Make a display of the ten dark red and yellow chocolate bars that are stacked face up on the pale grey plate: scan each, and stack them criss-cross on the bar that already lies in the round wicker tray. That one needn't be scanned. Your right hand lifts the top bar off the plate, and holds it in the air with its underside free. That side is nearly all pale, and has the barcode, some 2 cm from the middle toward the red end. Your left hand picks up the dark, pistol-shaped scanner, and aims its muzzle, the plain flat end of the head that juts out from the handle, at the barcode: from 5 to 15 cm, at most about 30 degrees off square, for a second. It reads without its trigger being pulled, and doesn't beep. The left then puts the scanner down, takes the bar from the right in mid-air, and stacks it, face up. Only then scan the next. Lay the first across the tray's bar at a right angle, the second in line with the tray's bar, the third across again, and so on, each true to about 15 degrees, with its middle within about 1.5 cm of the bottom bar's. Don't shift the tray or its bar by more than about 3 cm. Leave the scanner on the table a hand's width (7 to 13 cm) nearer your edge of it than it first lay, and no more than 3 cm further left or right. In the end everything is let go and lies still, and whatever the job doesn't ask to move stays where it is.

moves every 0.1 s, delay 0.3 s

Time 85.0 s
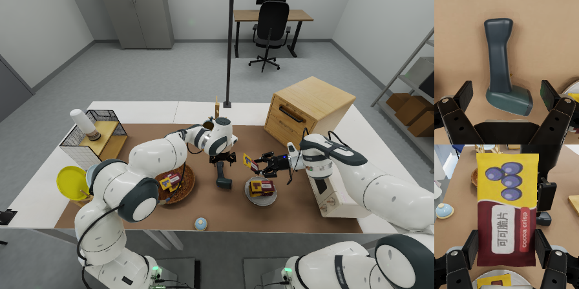C550 R542695371410543510513503599066e605610259 L504724392502600498600498503087e429621307

R501501500503501503490 L491495504501496504500
L492495503501497504500
L495496502501498503500
L497498501
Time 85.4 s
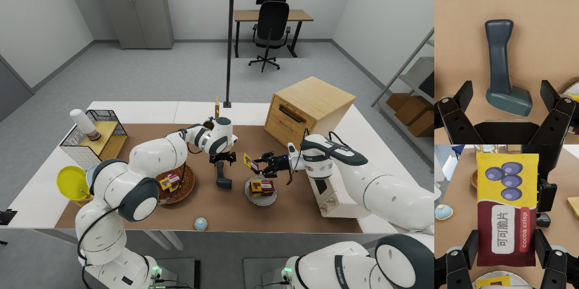C550 R542696372409541512514502599066e605610259 L503723393500600498600500505087e429621307

hold
hold
hold
hold
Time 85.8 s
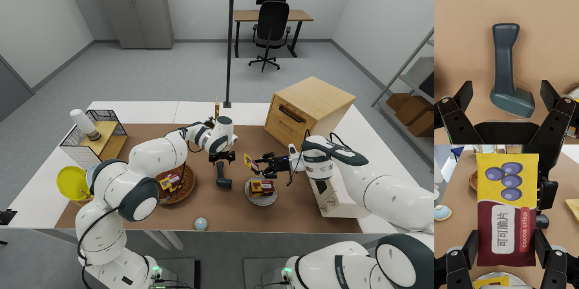C550 R542696372409540512514501599066e605610259 L502723394497600499600503506087e429621307

L499505498500501499486
L498509496500500499486
L497522493500500499487
L497533490
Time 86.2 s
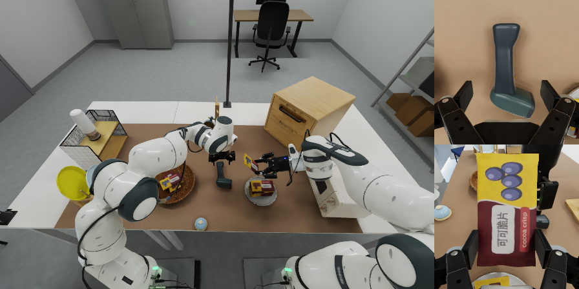C550 R542696372409540512514501599066e605610259 L502723394498600499600503507087e429621307

L498543491
L499550493
L499540496
L500539499
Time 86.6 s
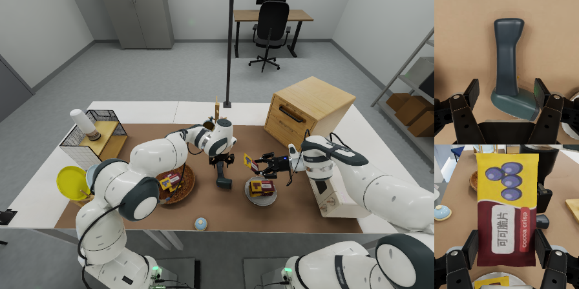C550 R542696372409540512514501599066e605610259 L500729391497600497600503506074e429622309

L501538501
L501527501503500499460
L501518501503500499460
L501508502503500499460
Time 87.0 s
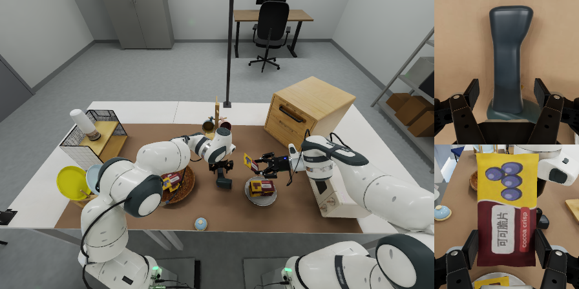C550 R542696372409540512514501599066e605610259 L500742390497600497600503506074e430624311

L501502502503500499460
L501500501503500499460
L501500501503500499460
L501500501502500499460
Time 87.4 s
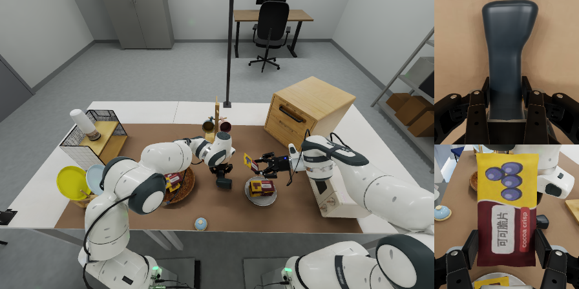C550 R542696372409540512514501599066e605610259 L500746390497600497600504506042e431626313

hold
L498500499
L498500498
L498500498
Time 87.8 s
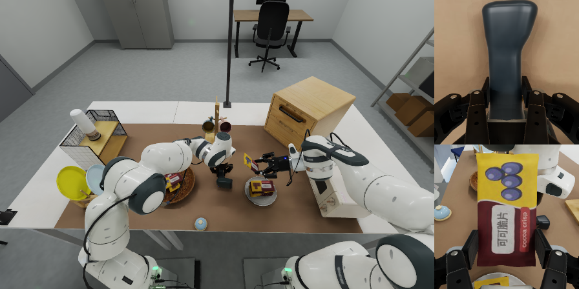C550 R542696372409540512514501599066e605610259 L501746391498600499600502506042e431626313

L500490499499500498490
L501480500499500496490
L507472502497500490490
L513465504496500485490
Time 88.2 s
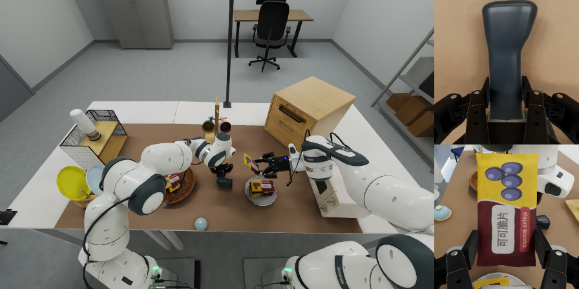C550 R542696372409540512514501599066e605610259 L501746391498600499600502506042e431625312

L517462506495502480490
L519462507494503477490
L521464507494503475490
L523465507494503474490
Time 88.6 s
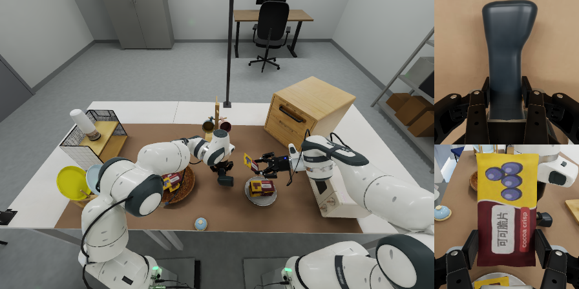C550 R542696372409540512514501599066e605610259 L503739392508600497599492509042e429624311

L524466507494504474490
L524467507495504475490
L522471506496504480490
L519474506497503484490
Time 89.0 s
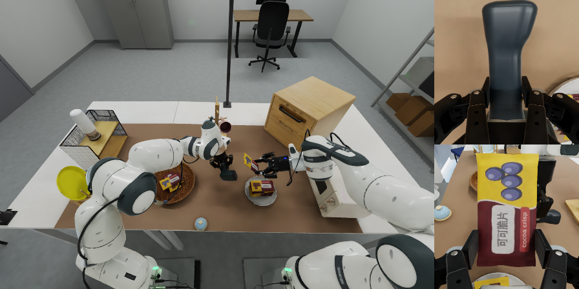C550 R542696372409540512514501599066e605610259 L508731394530595491595471511042e425622311

L516479505498503488490
L514483503499504491490
L512485503499504493490
L511486503499504494490
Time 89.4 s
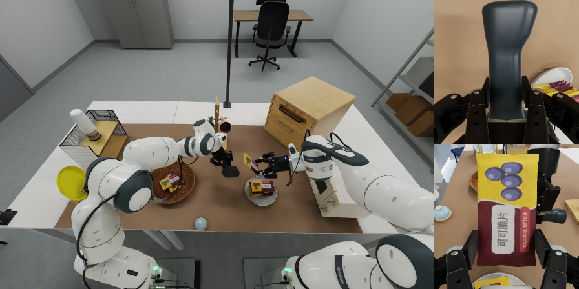C550 R542696372409540512514501599066e605610259 L511727395543590488590458512042e422622312

L511486503499503494490
L510487503499503494490
L508489503499503496490
L505493501499503497490
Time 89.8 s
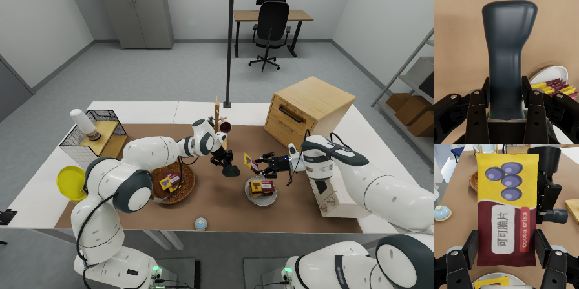C550 R542696372409540512514501599066e605610259 L512726395545589488589457511042e422622312

L503498500
L502501500
L501503499
L501502499
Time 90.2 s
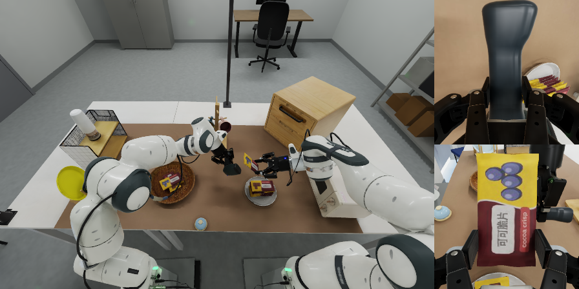C550 R542696372409540512514501599066e605610259 L514723395548587487588453509042e421622312

hold
hold
hold
hold
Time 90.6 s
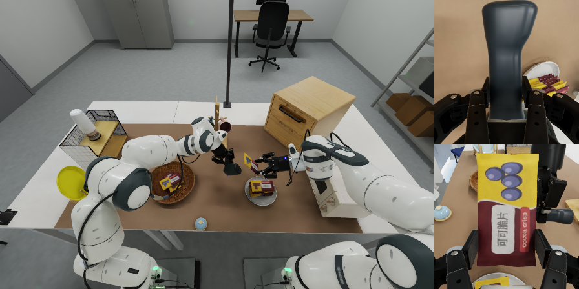C550 R542696372409540512514501599066e605610259 L514724395548586486588453509042e421622313

L496496500
L494492501
L494492501
L494493500
L495495499
L495496498
L496497497
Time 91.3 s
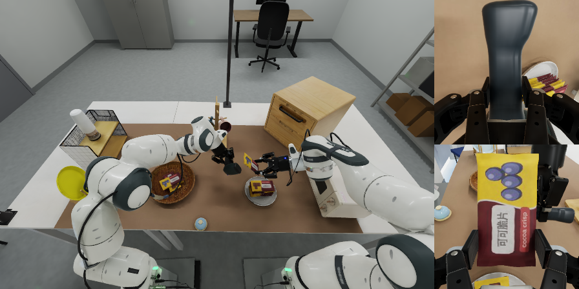C550 R542696372409540512514501599066e605610259 L514722396548586485587452509042e421622313

L496497497
L496497498
L496498498
L496500498
L496502498
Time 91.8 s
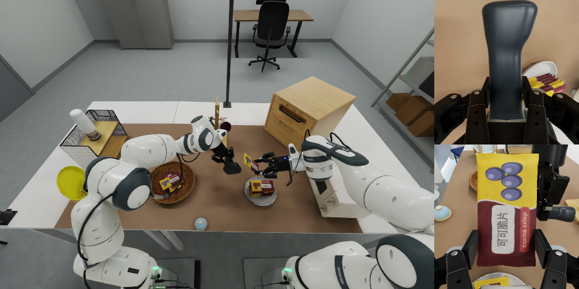C550 R542696372409540512514501599066e605610259 L514721396548586486587452509042e421622313

L497503498
L498502499
L498504499501499503490
L497506499501499505490
